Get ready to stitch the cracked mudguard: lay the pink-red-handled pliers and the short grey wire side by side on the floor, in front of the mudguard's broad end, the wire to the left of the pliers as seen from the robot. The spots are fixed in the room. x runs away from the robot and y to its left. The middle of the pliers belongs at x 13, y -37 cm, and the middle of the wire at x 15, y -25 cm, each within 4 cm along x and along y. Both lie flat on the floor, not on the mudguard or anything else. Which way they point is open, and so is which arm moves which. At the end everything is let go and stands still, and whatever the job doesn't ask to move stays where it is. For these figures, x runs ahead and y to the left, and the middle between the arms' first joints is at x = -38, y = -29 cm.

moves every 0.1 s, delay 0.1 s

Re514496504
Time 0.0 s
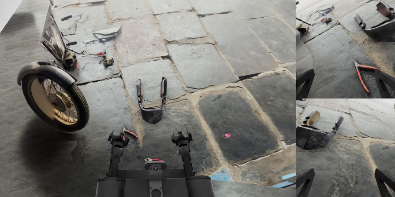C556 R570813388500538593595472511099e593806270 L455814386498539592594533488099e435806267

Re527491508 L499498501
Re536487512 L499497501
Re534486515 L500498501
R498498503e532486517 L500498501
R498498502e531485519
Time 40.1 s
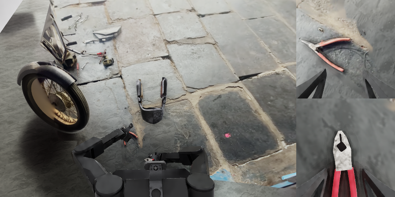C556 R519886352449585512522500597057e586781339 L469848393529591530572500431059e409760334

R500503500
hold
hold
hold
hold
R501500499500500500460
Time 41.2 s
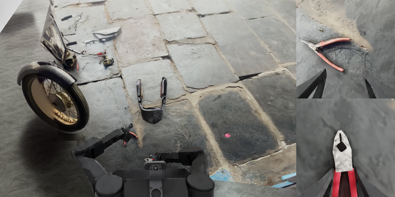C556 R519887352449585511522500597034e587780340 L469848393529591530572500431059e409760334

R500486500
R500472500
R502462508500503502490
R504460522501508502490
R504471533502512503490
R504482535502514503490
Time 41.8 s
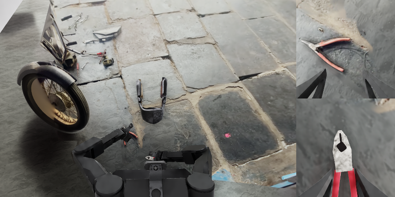C556 R521876357452586516533501594034e593777341 L469848393529591530572500431059e409760334

R508491536501516501490
R512494537501516500490
R515496540502517500490
R514497538501517500490
R512498536501517500490
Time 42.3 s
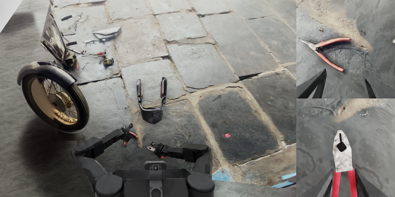C556 R525874373458586530559501581034e594776341 L469848393529591530572500431059e409760334

R508496537501516500490
R505495536501516501490
R505495538502516501490
R507496538502516500490
R509496537501516500490
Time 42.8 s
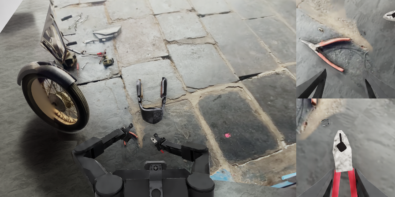C556 R529873390469585541579500561034e590777341 L469848393529591530572500431059e409760334

R508496536501516501490
R509496536501516500490
R507501529501512500490
R504504524502508500490
R504509516502505500490
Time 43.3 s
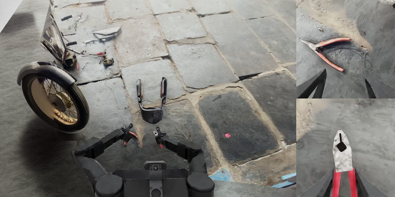C556 R532875402478586547591500542034e583779342 L469848393529591530572500431059e409760334

R503512509
R503509504
R502508503
R500506505
R499504505
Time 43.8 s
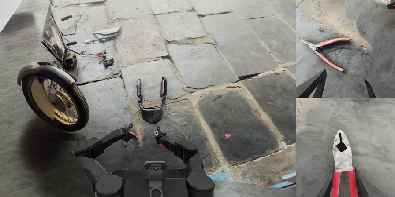C556 R533880403479585548591500540034e577781342 L469848393529591530572500431059e409760334

R499503504
R500504504
R500503503
R500503503
R499502504
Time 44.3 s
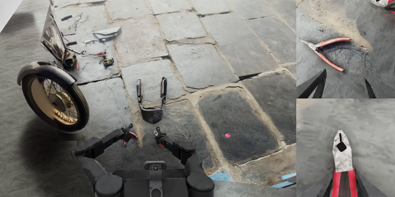C556 R533882403479585548592500540034e573782342 L469848393529591530572500431059e409760334

R500503504
R499502503
R499500503
R499499503
R499498504
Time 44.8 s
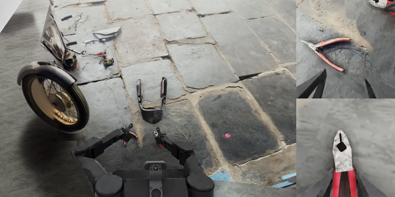C556 R534884403480585548592499540034e571782342 L469848393529591530572500431059e409760334

R498497504
R498497504
R497497504
R497498502
R498498502
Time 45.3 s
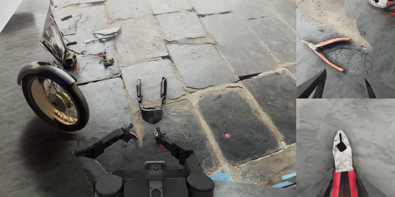C556 R533884404479585548592499540034e571782342 L469848393529591530572500431059e409760334

R500498502
R500498502
R500499502
hold
R501499502
R501499502
R500499502
R501499501
hold
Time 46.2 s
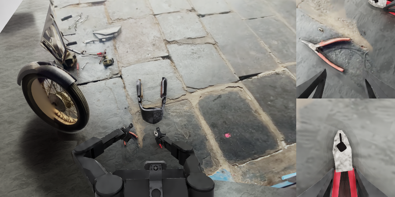C556 R533884404479585548592500540034e570782342 L469848393529591530572500431059e409760334

R499498501
R499501501
R500503501
R501505500
R502505500
R503506499
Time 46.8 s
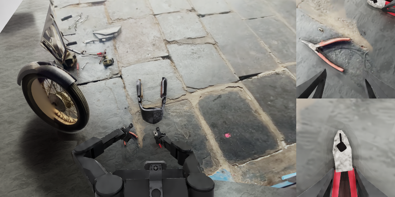C556 R532885404478585549591500540034e568782342 L469848393529591530572500431059e409760334

R503506498
R502505497
R502506497
R501505496499500499521
R501504496499501499521
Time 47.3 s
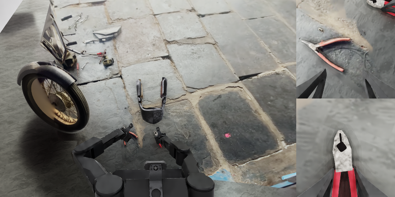C556 R533886405479585549592500540035e565782342 L469848393529591530572500431059e409760334

R501504496499500500519
R500504496
R502504496
R502503496
R501502497
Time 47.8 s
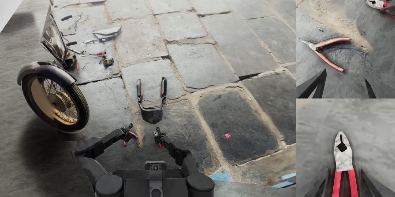C556 R533886405479585549592499540053e568782342 L469848393529591530572500431059e409760334

R502489496
R504475495
R510460493500493502500
R517452494500489502500
R523448496501486502500
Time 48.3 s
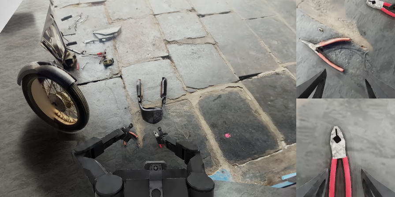C556 R539875402479586546591500542053e585777342 L469848393529591530572500431059e409760334

R527451493501485501500
R531456489500486500506
R531458489500487499506
R525465492501489499500
R519472493501491500500
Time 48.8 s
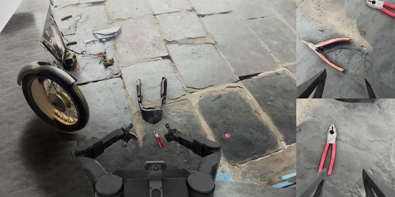C556 R554855399470587540581500559058e609764341 L469848393529591530572500431059e409760334

R509485494500495500500
R505494496
R501498497
R501498497
R501498498
R502498498
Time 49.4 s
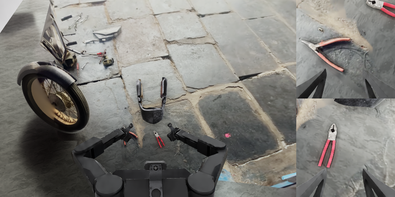C556 R555852398468586539578501562058e614760340 L469848393529591530572500431059e409760334

R503498499
R504498500
R503499500
hold
hold
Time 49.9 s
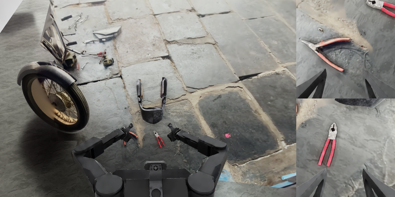C556 R556852398468587539578501563058e615759340 L469848393529591530572500431059e409760334

hold
hold
hold
hold
hold
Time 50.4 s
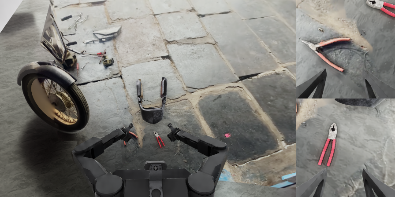C556 R556851398468587539578501563058e615759340 L469848393529591530572500431059e409760334

hold
hold
hold
hold
hold
